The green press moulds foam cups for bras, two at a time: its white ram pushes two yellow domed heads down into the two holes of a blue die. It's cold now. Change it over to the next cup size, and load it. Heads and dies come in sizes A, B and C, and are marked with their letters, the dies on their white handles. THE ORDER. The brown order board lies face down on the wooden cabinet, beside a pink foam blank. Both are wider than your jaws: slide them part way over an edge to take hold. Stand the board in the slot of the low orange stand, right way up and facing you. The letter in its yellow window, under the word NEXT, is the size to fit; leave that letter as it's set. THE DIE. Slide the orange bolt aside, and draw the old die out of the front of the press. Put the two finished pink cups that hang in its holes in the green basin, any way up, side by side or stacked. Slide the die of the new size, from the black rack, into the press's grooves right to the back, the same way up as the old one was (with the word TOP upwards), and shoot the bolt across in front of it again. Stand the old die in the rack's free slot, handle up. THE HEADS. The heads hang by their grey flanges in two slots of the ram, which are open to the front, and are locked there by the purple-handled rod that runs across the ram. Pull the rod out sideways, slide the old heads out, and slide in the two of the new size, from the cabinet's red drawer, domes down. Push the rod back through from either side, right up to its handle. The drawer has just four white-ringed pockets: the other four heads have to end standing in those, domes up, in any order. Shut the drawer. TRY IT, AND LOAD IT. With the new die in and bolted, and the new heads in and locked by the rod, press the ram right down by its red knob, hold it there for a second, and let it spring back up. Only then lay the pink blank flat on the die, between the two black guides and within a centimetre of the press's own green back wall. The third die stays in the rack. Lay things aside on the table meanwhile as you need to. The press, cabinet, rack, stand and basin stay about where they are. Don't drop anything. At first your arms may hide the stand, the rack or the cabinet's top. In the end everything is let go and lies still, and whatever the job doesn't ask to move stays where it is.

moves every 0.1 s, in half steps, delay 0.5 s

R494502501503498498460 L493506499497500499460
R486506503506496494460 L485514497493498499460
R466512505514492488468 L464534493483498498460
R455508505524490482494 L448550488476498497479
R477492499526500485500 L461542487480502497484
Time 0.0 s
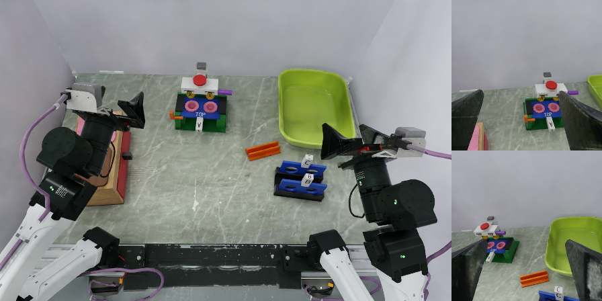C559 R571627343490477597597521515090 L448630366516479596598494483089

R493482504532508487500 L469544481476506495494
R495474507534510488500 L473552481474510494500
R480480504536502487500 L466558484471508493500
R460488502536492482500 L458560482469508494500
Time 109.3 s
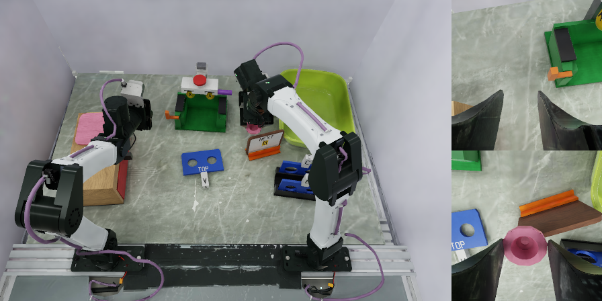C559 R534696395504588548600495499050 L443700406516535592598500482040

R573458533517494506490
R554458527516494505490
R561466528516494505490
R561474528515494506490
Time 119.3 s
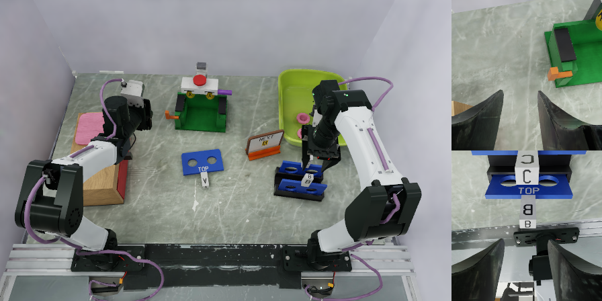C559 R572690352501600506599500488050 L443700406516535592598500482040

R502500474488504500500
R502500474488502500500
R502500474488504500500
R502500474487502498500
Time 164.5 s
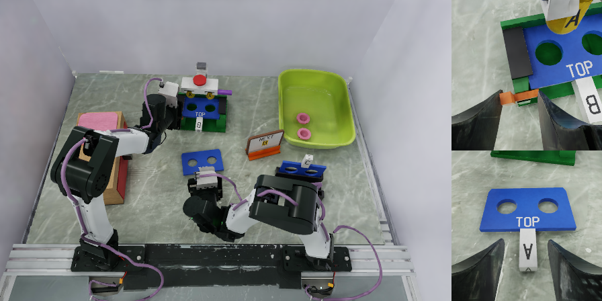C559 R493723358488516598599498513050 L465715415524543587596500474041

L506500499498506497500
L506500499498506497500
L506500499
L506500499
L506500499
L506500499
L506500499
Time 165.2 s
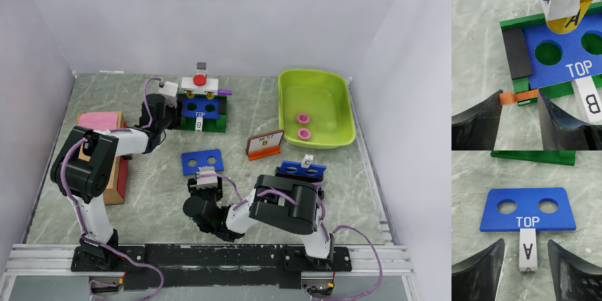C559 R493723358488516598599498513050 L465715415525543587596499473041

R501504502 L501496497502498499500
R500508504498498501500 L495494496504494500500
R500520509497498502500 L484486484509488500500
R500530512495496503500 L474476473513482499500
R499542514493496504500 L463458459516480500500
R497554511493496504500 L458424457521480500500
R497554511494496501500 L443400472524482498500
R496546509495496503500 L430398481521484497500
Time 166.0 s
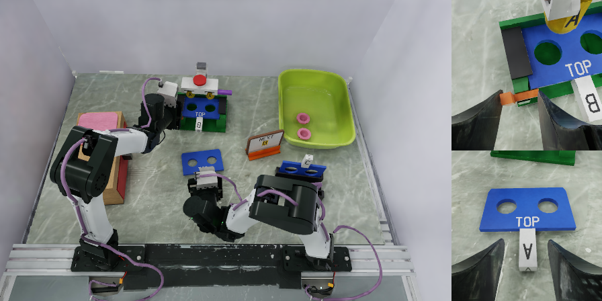C559 R493723358488516598599498513050 L465715415526542587596498472041

R493530508497496504500 L442430491513486499500
R493520508498496505500 L434456496506488503500
R495516507497496504500 L443478495500492504500
R495516507 L443484493498494505500
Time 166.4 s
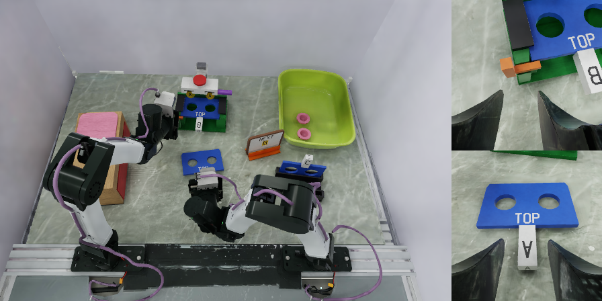C559 R493727359487517598599499513050 L463716407524543587597499474041

R497516506 L446478493500494504500
R497516506 L459476493501496506500
R498516508 L467478493501498506500
R498516508 L469480494501498506500
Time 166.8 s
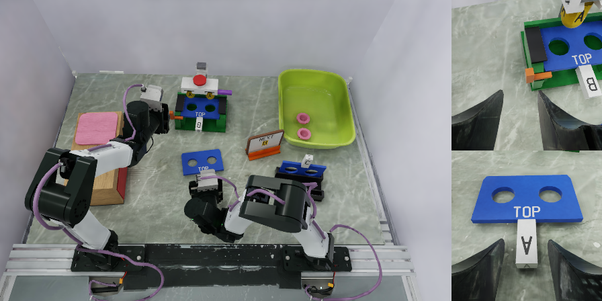C559 R493729359487518598599499513050 L456705406521535591598498479041

R498518508 L466480496503498505500
R497516506 L467474498504496507500
R497516506 L467472498506496506500
R497516506 L474472498504496507500
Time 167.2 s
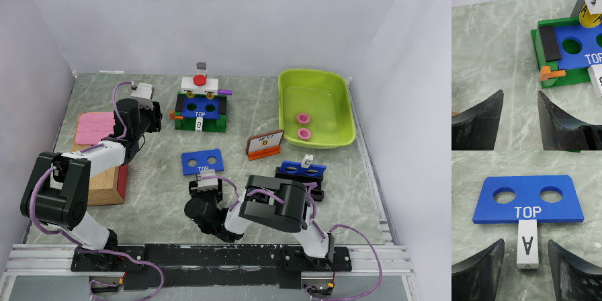C559 R493729359487518598599499514050 L450704406520536591598497480041

R497516506 L477474499506496506500
R498516505 L477474499506496506500
R498516505 L479474500506496506500
R498516505 L480474502506496506500
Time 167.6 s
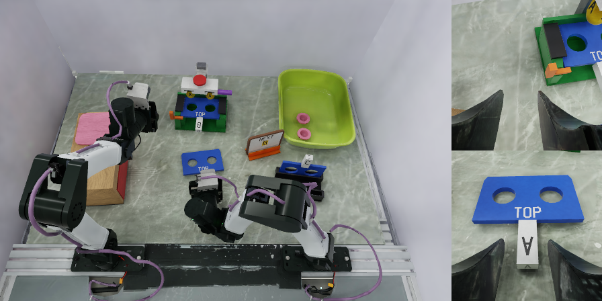C559 R493729359487518598599499514050 L447704406520537591598497479041

R498514505 L482474501506494506500
R498514505 L484474500506494506500
R500514504 L483472503506494506500
R500512504 L483472503507494505500
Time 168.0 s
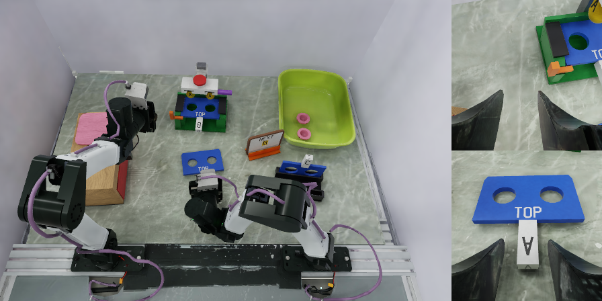C559 R493730359486518597599500514050 L446703406521538590598497479041

R499510503 L483472503507494505500
R499508503 L483470503507494505500
R498506501 L483470503507494505500
R499506503 L483470503507494505500
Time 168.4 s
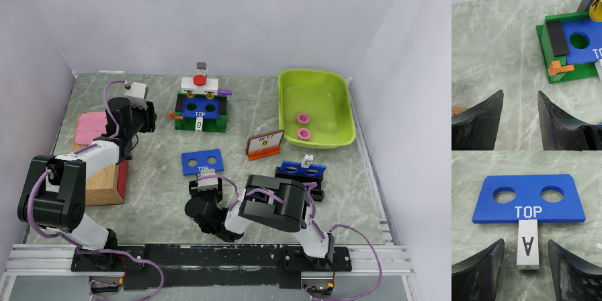C559 R493730359486518597599500514050 L446704405521538590598497478041

R499506503 L483470503507494505500
R499508503 L483472503507494505500
R499506503 L484474504507494505500
R499506503 L484482504505494504500
R499506503 L487492505502494503500
R499508503 L487494505502494503500
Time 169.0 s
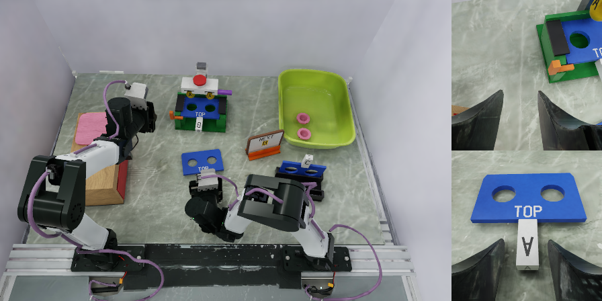C559 R493731360486518597599500514050 L446704405521538590598497478041

R499506503 L487492505502494503500
R499506503 L487492505502494503500
R498504501 L487492505502494503500
R498504501 L489492504502494503500
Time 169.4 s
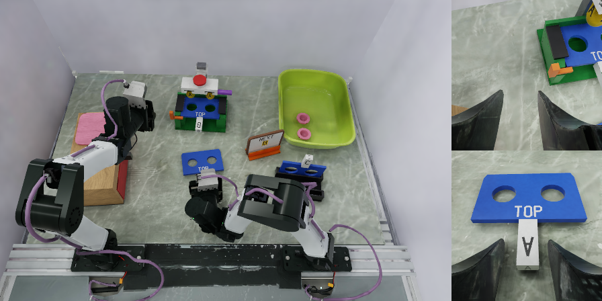C559 R493731360486519597599500515050 L445701405521536591598498478041

R498504501 L487492505502494503500
R498504501 L489492504502496503500
R498504501 L491492505
L491492505
L493490504
L493490504
L493490504
R500496500500500500460 L491490505
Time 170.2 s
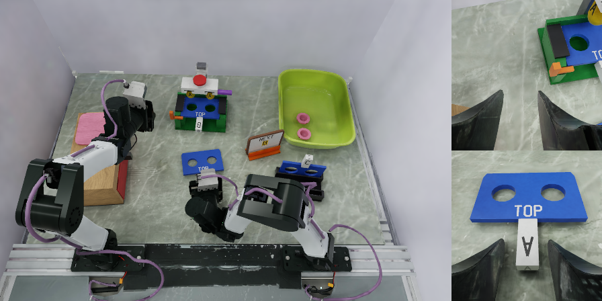C559 R493731360486519597599500515050 L445701405520537591598499478041

R500492500500500500460 L491490505
R500474500500500500462 L494490506
R502454499500500500479 L494490506
R503426501500502500479 L494490506
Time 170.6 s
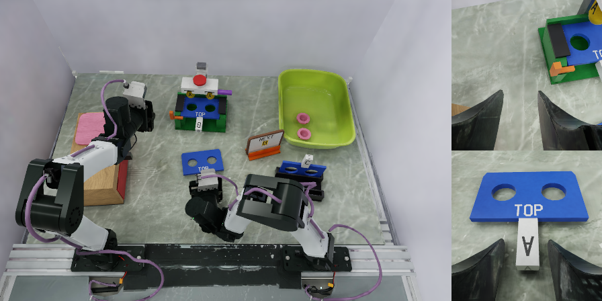C559 R493732360485519597599500515050 L445701405520537591598499478041

R503398501501502502479 L496490505
R503382501500504504490 L496490505
R505380502498504505490 L494490506
R509396500492506502490 L496490505
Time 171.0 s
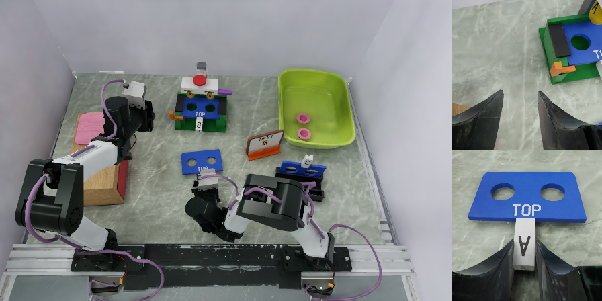C559 R493731360485519597599500515022 L445701405520537591598499479041

R509408500485506502490 L496490505
R514424497476508502490 L496490505
R522436495470510503490 L496490505
R531446490466512501490 L496490505
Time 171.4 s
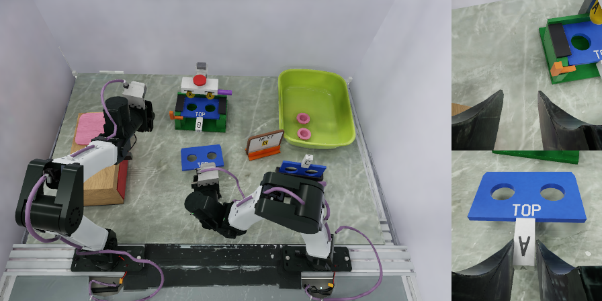C559 R494719359485520597599499515022 L444701405520537591598499479041

R536452487463512500490 L496490505
R537452484463512500490 L497492504
R539450483462512501490 L497492504
R539444480463512502490 L499496503
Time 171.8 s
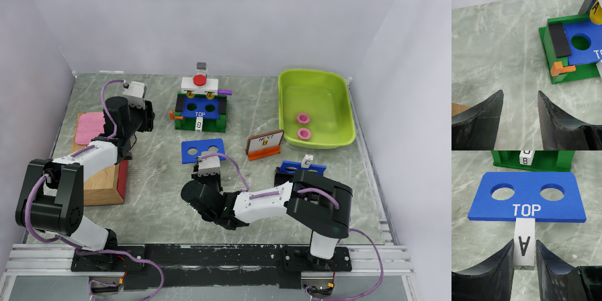C559 R494710360487527595599500513022 L444701405520537591598499479041

R539440480463512502490 L499496503
R541438479463512502490 L499496503
R541438479464512502490 L499496503
R541438479464512502490 L499496503
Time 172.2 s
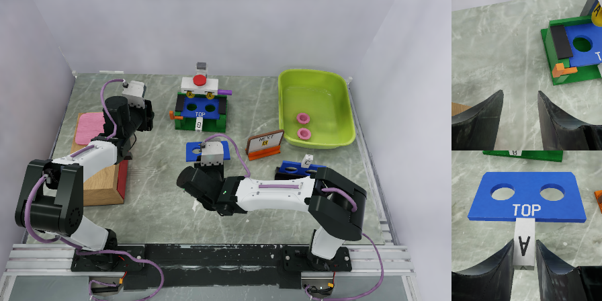C559 R497706360492544589600501508022 L444701405519536591598500480041

R542440477464512502490 L499496503
R541440475463512500490
R541444475463512500490
R543450474462510498490
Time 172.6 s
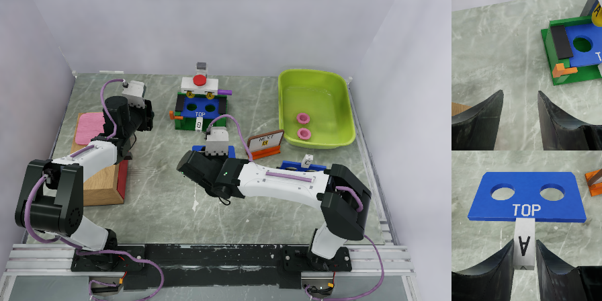C559 R501701359497561580600502502022 L444701405519536591598500480041

R543460474460510495490
R544464471459510493490
R544462471459510493490
R558464465461508496490
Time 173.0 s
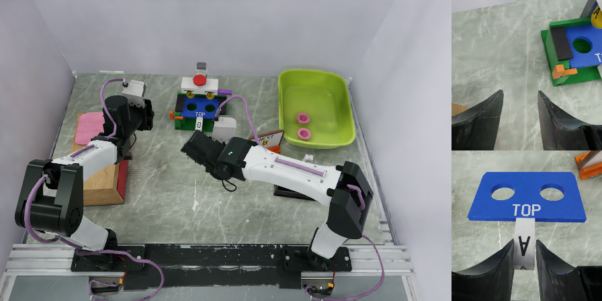C559 R505694358500573568600504496022 L444700406519536591598500480041

R576464460463506495490
R595470457470504496490
R604466456478500498490
R603460454487496501490
